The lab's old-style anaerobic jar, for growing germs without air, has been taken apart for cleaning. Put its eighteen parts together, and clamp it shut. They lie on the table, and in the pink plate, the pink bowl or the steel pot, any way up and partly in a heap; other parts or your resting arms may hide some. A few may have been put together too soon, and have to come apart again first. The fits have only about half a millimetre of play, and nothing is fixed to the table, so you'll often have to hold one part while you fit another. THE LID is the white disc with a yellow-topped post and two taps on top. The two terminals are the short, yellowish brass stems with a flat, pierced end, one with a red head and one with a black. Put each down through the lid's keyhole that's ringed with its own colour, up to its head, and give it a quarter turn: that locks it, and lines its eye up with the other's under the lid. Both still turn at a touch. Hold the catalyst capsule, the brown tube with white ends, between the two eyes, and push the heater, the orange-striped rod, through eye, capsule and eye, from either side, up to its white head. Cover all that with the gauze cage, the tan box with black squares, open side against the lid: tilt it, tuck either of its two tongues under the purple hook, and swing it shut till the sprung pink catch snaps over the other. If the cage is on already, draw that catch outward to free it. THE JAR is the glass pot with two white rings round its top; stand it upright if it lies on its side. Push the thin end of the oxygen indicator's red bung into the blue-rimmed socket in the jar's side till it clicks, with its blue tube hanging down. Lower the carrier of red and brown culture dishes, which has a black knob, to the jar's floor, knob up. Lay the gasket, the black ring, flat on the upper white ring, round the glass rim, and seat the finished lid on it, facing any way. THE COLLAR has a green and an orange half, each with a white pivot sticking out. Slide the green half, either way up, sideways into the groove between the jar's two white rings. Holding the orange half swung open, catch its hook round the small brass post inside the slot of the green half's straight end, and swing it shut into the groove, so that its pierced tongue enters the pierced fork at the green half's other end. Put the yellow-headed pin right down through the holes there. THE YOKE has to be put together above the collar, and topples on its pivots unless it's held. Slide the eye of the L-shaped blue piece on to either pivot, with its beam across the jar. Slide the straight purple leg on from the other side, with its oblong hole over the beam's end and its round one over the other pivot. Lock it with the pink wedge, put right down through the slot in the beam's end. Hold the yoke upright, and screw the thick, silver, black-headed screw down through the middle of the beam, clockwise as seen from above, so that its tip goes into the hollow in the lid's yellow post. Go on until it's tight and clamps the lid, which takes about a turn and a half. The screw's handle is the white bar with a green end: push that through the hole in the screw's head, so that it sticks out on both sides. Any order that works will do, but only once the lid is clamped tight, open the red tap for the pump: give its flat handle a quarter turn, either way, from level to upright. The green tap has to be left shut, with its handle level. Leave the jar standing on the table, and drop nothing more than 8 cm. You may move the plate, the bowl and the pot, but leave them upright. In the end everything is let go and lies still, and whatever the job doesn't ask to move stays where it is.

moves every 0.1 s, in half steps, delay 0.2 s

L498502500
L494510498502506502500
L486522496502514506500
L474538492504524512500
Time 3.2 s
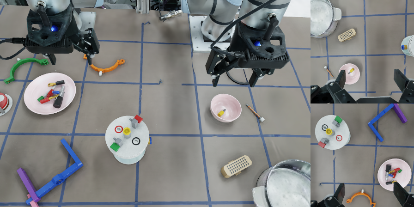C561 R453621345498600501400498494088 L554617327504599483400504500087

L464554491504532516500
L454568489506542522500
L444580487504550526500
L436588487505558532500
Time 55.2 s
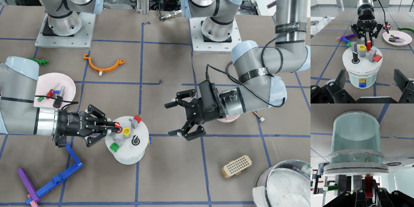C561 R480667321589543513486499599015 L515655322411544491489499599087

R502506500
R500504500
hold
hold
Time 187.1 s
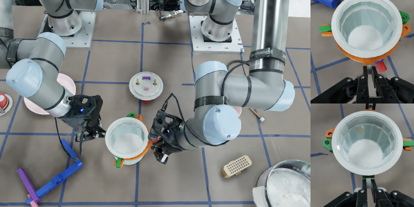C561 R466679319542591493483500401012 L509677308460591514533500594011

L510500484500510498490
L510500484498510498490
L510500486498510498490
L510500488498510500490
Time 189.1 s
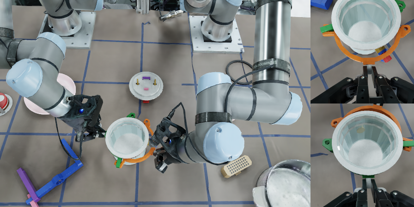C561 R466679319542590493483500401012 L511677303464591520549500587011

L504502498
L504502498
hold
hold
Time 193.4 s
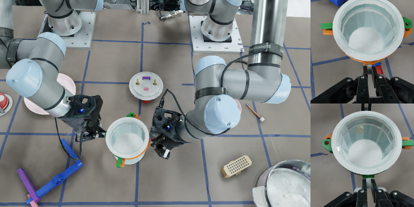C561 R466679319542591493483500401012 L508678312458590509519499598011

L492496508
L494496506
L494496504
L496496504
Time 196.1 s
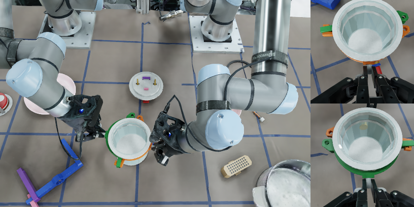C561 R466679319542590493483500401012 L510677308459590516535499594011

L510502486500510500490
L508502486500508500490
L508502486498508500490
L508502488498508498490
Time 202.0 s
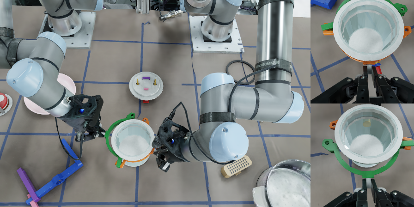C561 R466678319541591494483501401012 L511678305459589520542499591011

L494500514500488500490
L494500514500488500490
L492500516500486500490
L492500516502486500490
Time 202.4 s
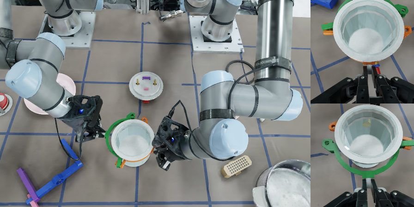C561 R466679319542590494483501401012 L511678305459589518539499592011

L490500518502484500490
L490500518502484500490
L490500516500488500490
L490500516500488502490
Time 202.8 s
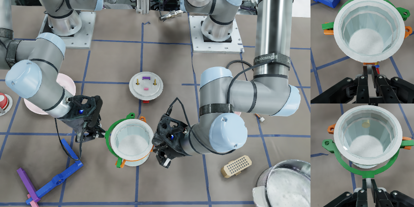C561 R466679319542590494483501401012 L511678307458589516533499594011

L490500516500488502490
L490500516500488502490
L490500516502488500490
L490500514502488500490
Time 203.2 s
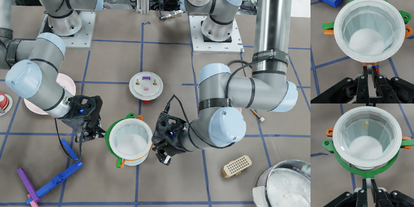C561 R466679319542591494483501401012 L510678308457589513528499596011

L490500514502490500490
L490500512500490500490
L492500512500492500490
L492500512500494500490
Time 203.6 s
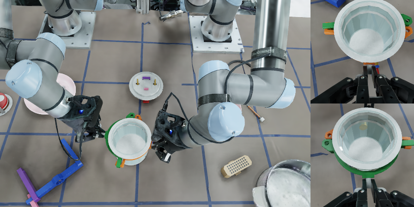C561 R466679319542591494483501401012 L509678310456589511523499597011

L492500512500494500490
L492500512502494500490
L492500512502494502490
L490500512502492502490
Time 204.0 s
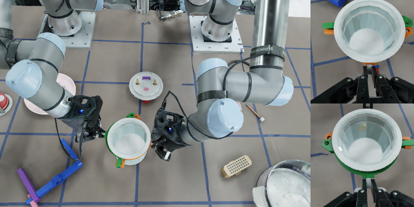C561 R466679319542591494483501401012 L509678310456589510520499598011

L492500510502494502490
L492500510500494500490
L492500510500494500490
L492500510500494500490
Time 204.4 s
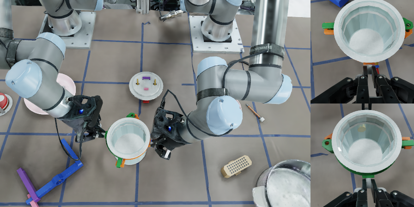C561 R466679319542591494483501401012 L508678311456589509517499599011

L492500510
L492500508
L494500508
L494500506
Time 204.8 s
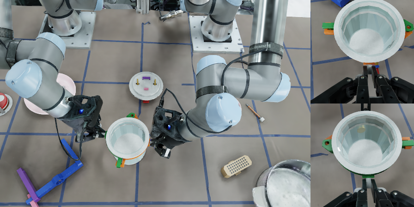C561 R466679319542591494483501401012 L508678312455589507515499599011

L494500506
L494500506
L494500504
L496500504
L496500504
L496500504
L496500504
L496500504
L496500504
L496500504
L496500504
L496500504
L498500502
hold
R500500500500500502522 L498500502500498500523
R500500500500500502522 L498500502500498500523
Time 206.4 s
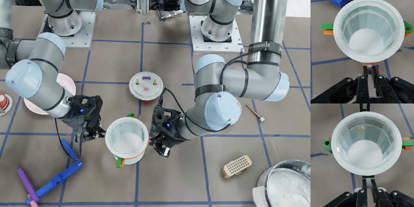C561 R466679319542591494483501401012 L507678313455589507514499599011

R500500500500500502522 L498500502500498500523
R500500500500500502522 L498500502500500500523
R502498500500500500520 L500498500500500500513
R502498498500500500505
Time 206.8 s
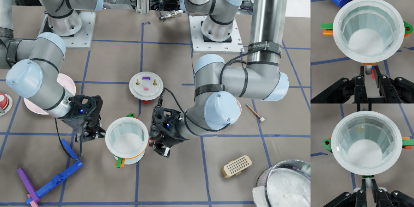C561 R466679319541591494483501401021 L507678313455589507514499599028

hold
hold
R496490500 L504488498
R490480502 L510480496
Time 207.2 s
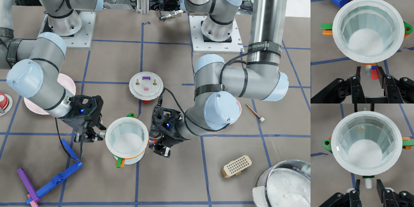C561 R466679319541591494483501401034 L507678313455589507514499599034

R486472502 L514470496
R482462502 L518464496
R484470502 L516472496
R488478500 L512480498
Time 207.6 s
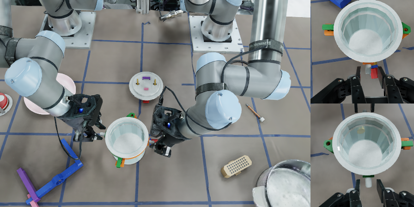C561 R465677319541591494483501401034 L508676313455589507514499599034

R492486500 L508488498
R496492500 L504494498
R496496500
hold
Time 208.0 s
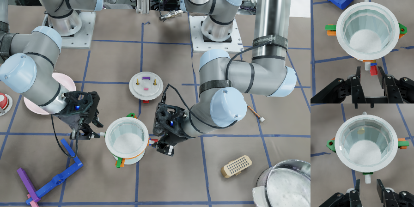C561 R464674320541591494483501401034 L509673313455589507514499599034

hold
hold
hold
hold
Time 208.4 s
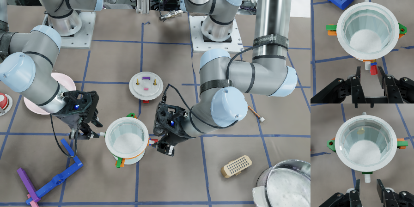C561 R464673320541591494483501401034 L510673312455589507514499599034

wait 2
L518504506502494498500
L564510519506480490500
L631518542514460478500
L703528573519436464500
L762536610525414452500
L718530597519428460500
L736532624521418454500
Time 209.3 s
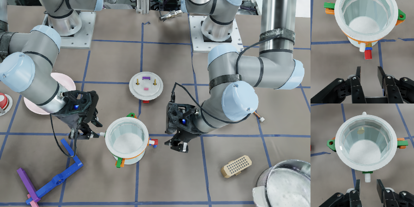C561 R463674320541591494483501401034 L523675316462592505499494600034

L738534648521412452500
L688526623515430462500
L686528637515426462500
L662524633513432464500
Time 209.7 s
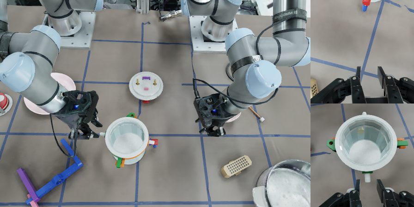C561 R463673320541591494483501401034 L552678330479598504464489593034

L634522616512442470500
L593516587508460478500
L557510555504474488500
L528506530502486494500
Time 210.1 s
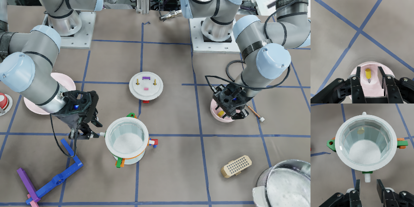C561 R463673320541591494483501401034 L572681345492600505438491578034

L514502516502494498500
L506502508
L502500504
hold
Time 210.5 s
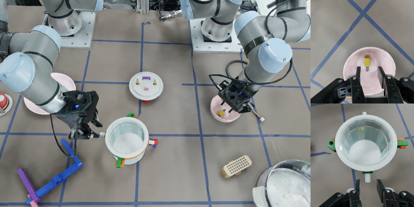C561 R463674320541591494483501401034 L577682350496600506432493573034

hold
hold
hold
hold
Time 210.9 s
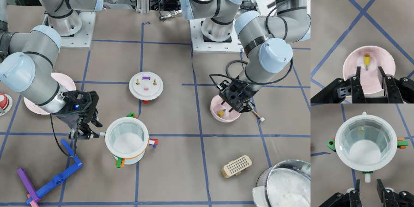C561 R463674320541591494483501401034 L577682351496600507432492573034

hold
L498508498500500500490
L498514498500500500490
L498526498502502500490
L498536500504502500490
L498544502
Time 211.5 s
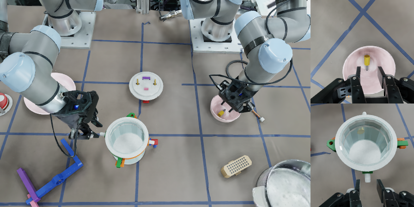C561 R463674320541591494483501401034 L577683351496600507432492573030

L498548504506502500500
L498544504
L498544504
L498546506
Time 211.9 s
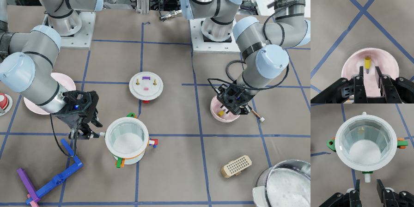C561 R463674320541591494483501401034 L577687351496600508432491573024

L498544506
L498544506
L498546506
L498540504
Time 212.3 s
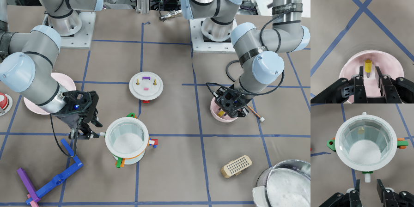C561 R463674320541591494483501401034 L577692351496599509433490573024

L498534504
L500524504
L500516504
L500510502500500500476
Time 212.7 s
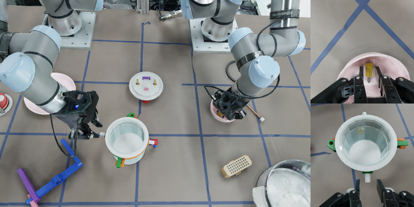C561 R463674320541591494483501401034 L577697351496599510433490573024

L500506502500500500476
L500504502500500500476
hold
L500502502500500500486
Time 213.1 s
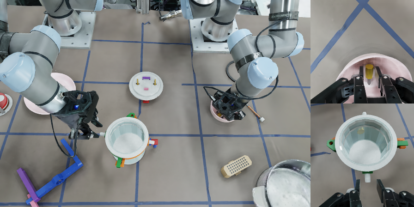C561 R463674320541591494483501401034 L577698351496599509433490573019

L500502502500500500486
L500490502500500500486
L500478502
L500476502
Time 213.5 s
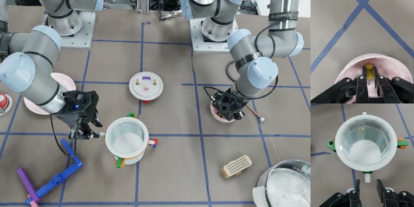C561 R463674320541591494483501401034 L577698351496600509433491573014

L500464500
L500458498
L500452498
L500460498
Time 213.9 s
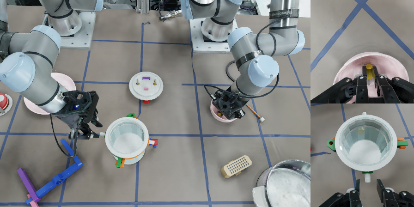C561 R463674320541591494483501401034 L577696352496599510433490573014

L500458498
L502458498
L502454498
L502462498
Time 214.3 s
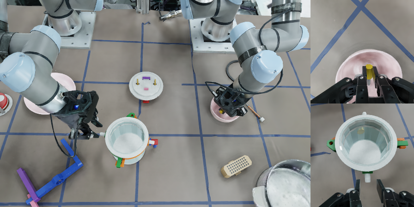C561 R463674320541591494483501401034 L577691352496599510433490573014

L500460498
L500458498
L500462498
L500470498
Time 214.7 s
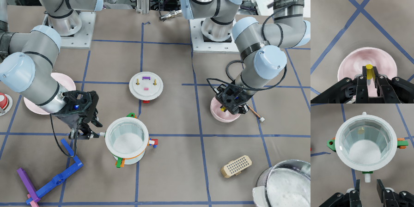C561 R463674320541591494483501401034 L577687352496599510433490573014

L500480498
L500488498
L500492498
L500494498
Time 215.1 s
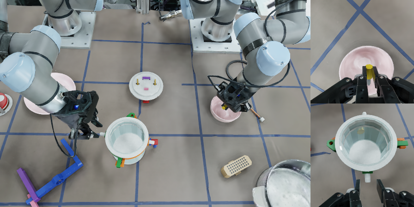C561 R463674320541591494483501401034 L577684352496599510433490573014

hold
hold
hold
hold
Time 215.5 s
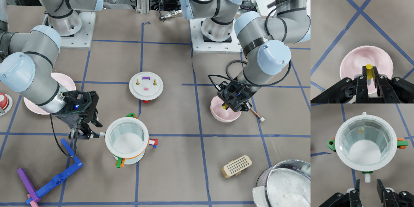C561 R463674320541591494483501401034 L577683352496599509433490573014

hold
L496500498
L482496488490498500490
L460488475478494498490
L433478461464488499490
L403462452450484503490
L379446446440482507490
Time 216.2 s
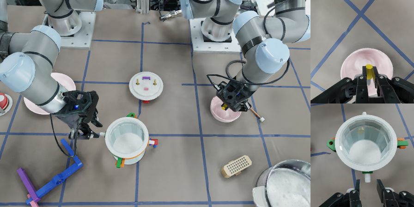C561 R463674320541591494483501401034 L575682350496600506432494573014

L357428450432480513490
L343410460426480519490
L338398475426482525490
L340392491430484529490
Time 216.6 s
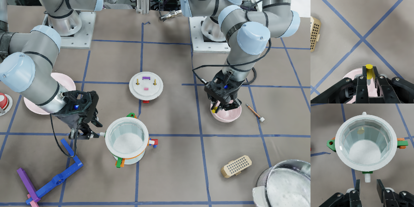C561 R463674320541591494483501401034 L562676344495598482427509567014

L354392504438488531490
L374404514448492529490
L406426517462496523490
L438450515476498516490
